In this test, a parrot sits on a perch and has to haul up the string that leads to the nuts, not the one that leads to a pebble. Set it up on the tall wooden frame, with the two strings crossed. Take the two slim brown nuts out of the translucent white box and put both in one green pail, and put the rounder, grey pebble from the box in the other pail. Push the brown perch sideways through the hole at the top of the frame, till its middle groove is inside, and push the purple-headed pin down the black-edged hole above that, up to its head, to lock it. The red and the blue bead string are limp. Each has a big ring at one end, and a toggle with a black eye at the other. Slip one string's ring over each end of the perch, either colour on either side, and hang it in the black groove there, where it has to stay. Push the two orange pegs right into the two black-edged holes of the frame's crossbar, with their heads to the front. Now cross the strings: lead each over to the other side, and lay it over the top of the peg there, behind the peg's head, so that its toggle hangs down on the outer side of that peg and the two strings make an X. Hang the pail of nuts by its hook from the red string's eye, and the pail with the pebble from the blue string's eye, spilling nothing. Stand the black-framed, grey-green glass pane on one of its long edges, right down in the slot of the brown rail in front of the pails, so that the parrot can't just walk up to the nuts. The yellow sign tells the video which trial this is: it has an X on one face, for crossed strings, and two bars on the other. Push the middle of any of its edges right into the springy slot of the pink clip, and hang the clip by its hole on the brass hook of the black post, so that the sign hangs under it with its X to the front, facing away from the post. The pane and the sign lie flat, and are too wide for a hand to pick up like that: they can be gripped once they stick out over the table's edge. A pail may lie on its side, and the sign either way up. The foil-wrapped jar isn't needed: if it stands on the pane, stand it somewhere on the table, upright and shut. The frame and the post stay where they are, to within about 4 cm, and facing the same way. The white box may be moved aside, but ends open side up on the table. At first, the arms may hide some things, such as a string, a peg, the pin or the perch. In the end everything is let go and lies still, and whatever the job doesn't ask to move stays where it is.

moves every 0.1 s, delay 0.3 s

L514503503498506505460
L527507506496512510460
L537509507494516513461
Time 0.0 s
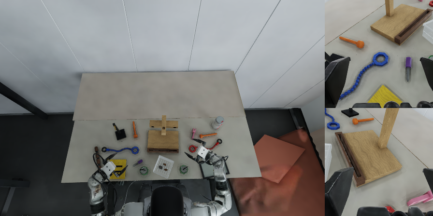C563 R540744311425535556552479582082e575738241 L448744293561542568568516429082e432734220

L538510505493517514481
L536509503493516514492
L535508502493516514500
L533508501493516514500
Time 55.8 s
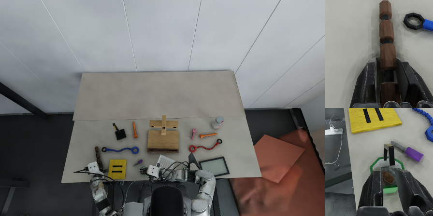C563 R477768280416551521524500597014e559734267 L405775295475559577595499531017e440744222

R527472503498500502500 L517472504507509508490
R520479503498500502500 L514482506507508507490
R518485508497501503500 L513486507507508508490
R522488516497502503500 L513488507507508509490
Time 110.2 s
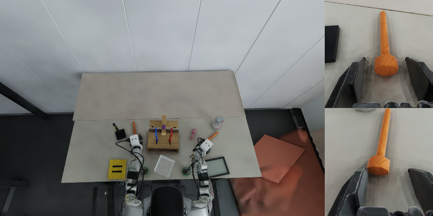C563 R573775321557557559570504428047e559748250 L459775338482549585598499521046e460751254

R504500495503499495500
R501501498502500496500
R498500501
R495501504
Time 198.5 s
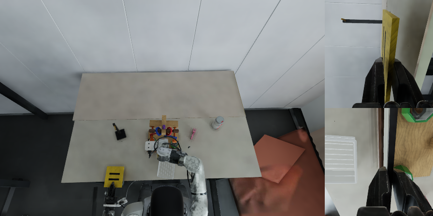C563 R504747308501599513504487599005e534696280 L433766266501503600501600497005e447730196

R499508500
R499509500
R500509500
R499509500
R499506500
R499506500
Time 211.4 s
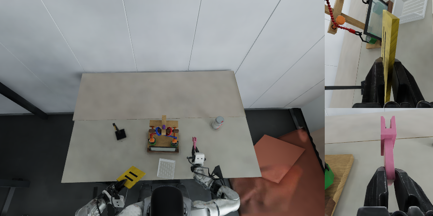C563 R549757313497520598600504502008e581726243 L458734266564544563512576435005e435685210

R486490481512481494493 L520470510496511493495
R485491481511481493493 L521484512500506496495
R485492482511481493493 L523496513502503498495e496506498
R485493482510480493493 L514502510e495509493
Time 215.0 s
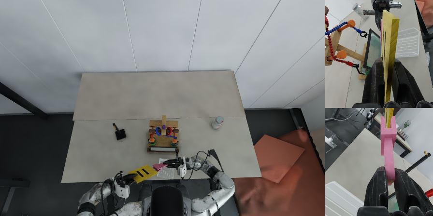C563 R503740286400507498494436577008e576721258 L472722270581543541506562422005e436678220

hold
hold
L503501501
L505503502499501500495
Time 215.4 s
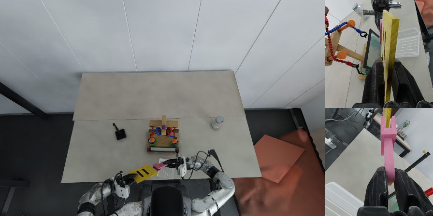C563 R503739286400507499495437577008e576721258 L472722270581543541506562422005e435678221

L508503504499502501495
L508503504
L508503505
L508504504
L509505504
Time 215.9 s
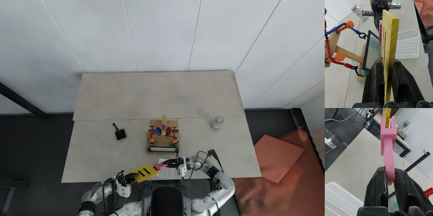C563 R503740286400507499495437577008e576721258 L474723271581543539505562421005e435678221

L509506504
L508505504
L507504504
R499498497 L507502502
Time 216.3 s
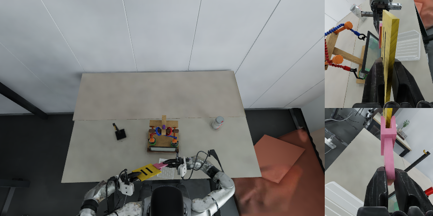C563 R503740287400507499495437577008e576722258 L477724272581544539505561421005e434679223

R499497497 L507502503
R499498498 L507503503
L506503503
R499499498 L504501502
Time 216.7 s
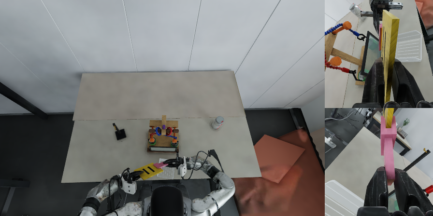C563 R503740287400508500495437578008e576721258 L479726273581544539505561421005e433680224

R498497496 L503500500
R497497496 L503500500
R497497496 L503500500
R497496496 L503500500
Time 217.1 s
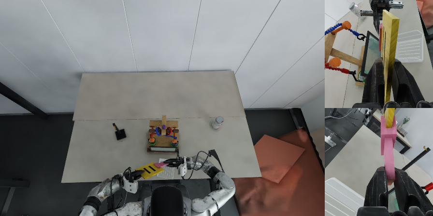C563 R504741288400509501495438578008e576721258 L480727274580545539505561421005e433681224

R497496496 L502499500
R497496496 L502499500
R497496496 L502499500
R497496496 L502499500
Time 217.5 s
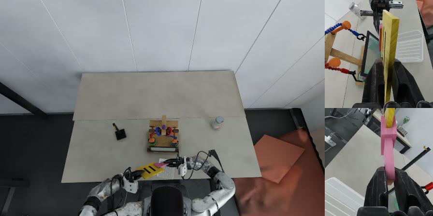C563 R504741288400509501495438578008e576721258 L480727274580545539505561421005e433681225

R497496496 L502499500
R497496496 L502499500
R497496496 L502499500
R497496496 L502499500
R497496496 L502499500500501500540
R497496496 L502499500500501500540
L501500499500501500540
R501502503 L501501499500501500521
R502502503 L500501499500501500508
R501501503
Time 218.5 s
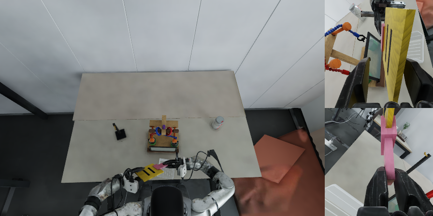C563 R502739286400506498494437577008e576722258 L481726275581544539504561421041e433681225

R501500502
hold
hold
L493496498
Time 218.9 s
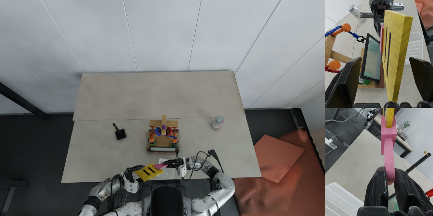C563 R503740286400507498494437577008e576722258 L481726274581544538504561421055e433681225

L487491495
L481488493
L480486492
R499501501499501499493 L477490492502499499500
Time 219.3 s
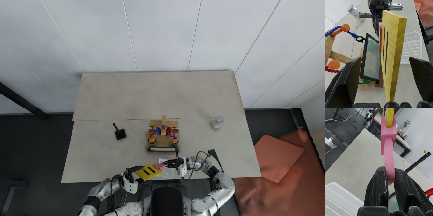C563 R503740286400507499494437577008e576722258 L480726273581545537503561421055e433680224

R498501501498503498493 L474493492504498499500
R494503502496506495493 L471504495510496501500
R491504501494508493493 L470516497513495503500
R488507501492509491493 L474526501515493503500
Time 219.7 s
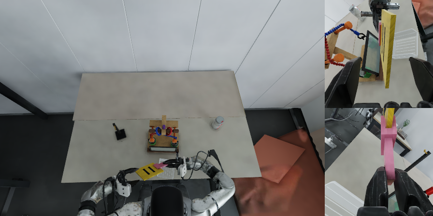C563 R503740287400508500495437578008e576721258 L473722271581544538503562421055e435679221

R488509501491510491493 L478532503514492504500
R487508502491511491493 L485534507514492504500
R488509502490512491493 L489536510513491504500
R487508501490512491493 L495534513513491503500
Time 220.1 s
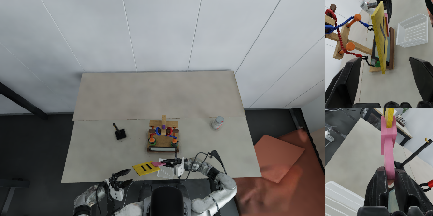C563 R500741288402516509498442582008e577718258 L464726271579536550506576435055e431686218

R487509501490512491493 L499531515513491504500e494528498
R487509501490512492493 L505526517514492503500e495526500
R487509502489512492493 L507523518514491503500
R487509502489513492493 L508522516514491503500
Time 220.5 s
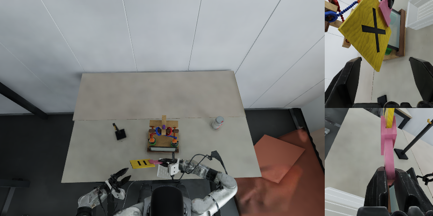C563 R496743290406527522506451587008e577716260 L461736276571527564509588453055e428697216

R487509502489513492493 L510519516515491503500
R487508503490513492493 L511516515515491502500
R488506505490513492493 L512515513514491502500
R488505505490513493493 L512513511514491502500
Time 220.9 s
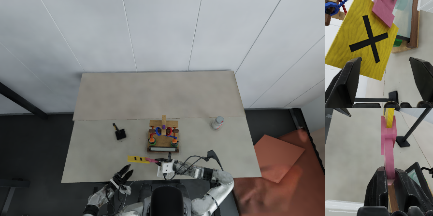C563 R492745291413539532516461591008e573716265 L462742283563515576511595472055e427706216

R488506506490514493493 L514512509514491502500
R488505508491514494493 L515509506513492503500
R490503507493512495493 L516506503512493503500
R493501507495509496493 L514502501509496503500
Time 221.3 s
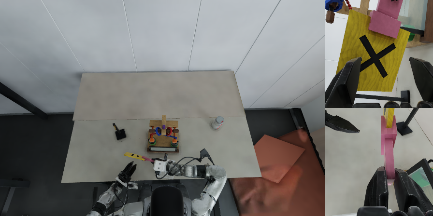C563 R487747292422550539527471592008e565716271 L465746289552500585512599493055e427716218

R495500505497506498493 L513500500507498502500
R496499504498504499493 L512498499505500502500
R495498504498504499493 L513496498505499501500
R494497504499503499493 L513495498505499501500
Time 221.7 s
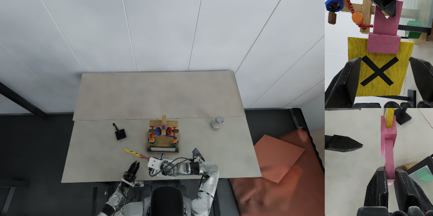C563 R484749294431559543537477590008e558716276 L469749291544490589511599506055e431727215

R494497503499503500493 L512495498506499500500
R497498503 L509495498504501501500
R497497502 L506495498503501500500
R497496502 L504495499
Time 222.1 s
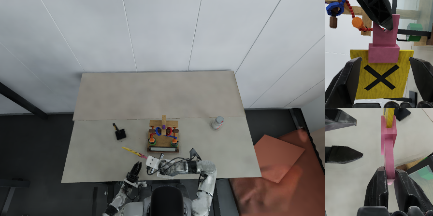C563 R483750294435562544541480589008e555716277 L472750291541487590510599510055e433731214

R497496502 L504494500
R497496501 L504495499
R498497501 L504495499
R499498500 L503495499
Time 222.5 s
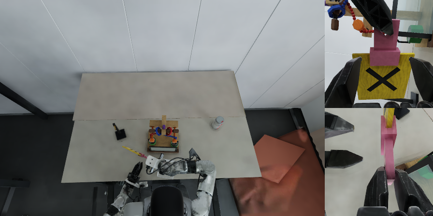C563 R482750295435562545542480589008e555716277 L473750291541485590509599512055e434733214

L502496500
L501498500
hold
hold
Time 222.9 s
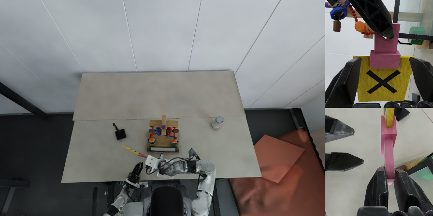C563 R482749295435562545542480589008e555716277 L473749290542484590510599513055e434733214

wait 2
L502499505
L505499509
L507499513
L507500513
L507501512
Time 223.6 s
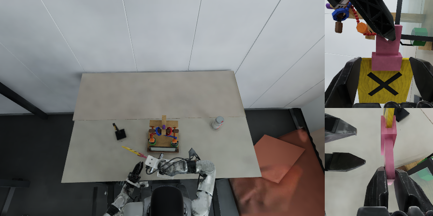C563 R482749295435561545542480589008e555716277 L474748291542483589510599514055e434733215

L506501510
L504502508
L502503505
L502502505
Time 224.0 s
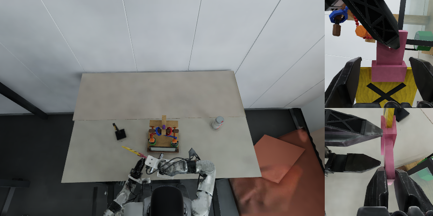C563 R482749295435561545542480589008e555716277 L477747296542482589510598515055e435736218

L503502506
L503501507
L503501506
L501502504
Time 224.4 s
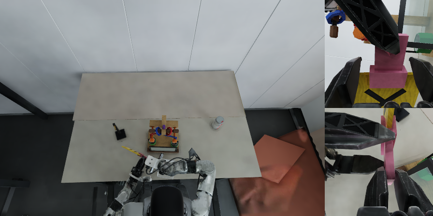C563 R482749295435561545542480589008e555716277 L478747298542483589510599514055e436738220

L500502502
L500502501
hold
hold
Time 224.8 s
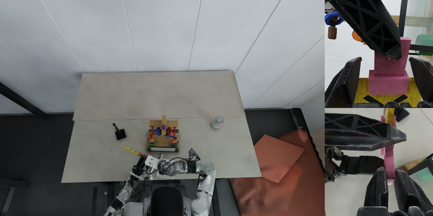C563 R482749295435561545542480589008e555716277 L479747299542483589510599514055e436739221

hold
hold
hold
hold
hold
